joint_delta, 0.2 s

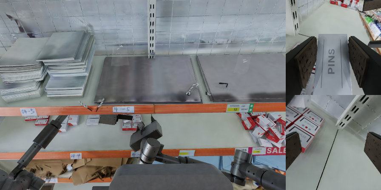R joints 144 -113 -133 -83 -25 91 35, 471 36 102, 89 -1 -46, 26 -83 50, 77. L joints 55 91 -81 -70 -92 65 59, 534 125 89, 6 -94 -35, -96 -15 24, 35. Camera -87 27 918, 68 2 -73, 0 -100 -3

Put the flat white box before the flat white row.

R500500500500500500500501 L595402498384606490419488
